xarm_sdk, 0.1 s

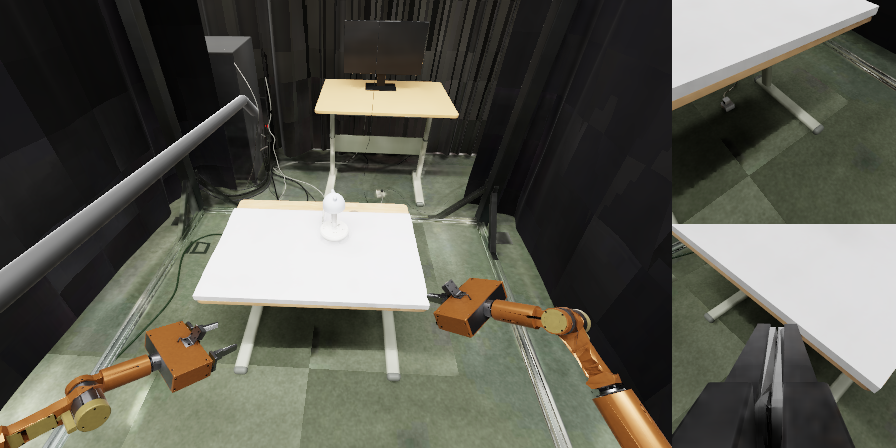R 672 -253 222, 62 54 -57, 66 -75 1, 0. L 599 283 155, 63 -65 -42, -70 -71 7, 84. Base. Camera 163 0 891, 77 0 -64, 0 -100 1
right.set_servo_cartesian([671.8, -252.5, 222.5, 179.1, -55.1, 42.1])
right.set_gripper_position(0)
left.set_servo_cartesian([599.5, 282.8, 155.3, 170.7, -64.6, -36.0])
left.set_gripper_position(848)
base.move(0.0, 0.0, 0.0)

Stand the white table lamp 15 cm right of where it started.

left.set_servo_cartesian([599.3, 282.9, 155.1, 170.6, -64.5, -35.9])
base.move(8.9, -3.7, 0.2)
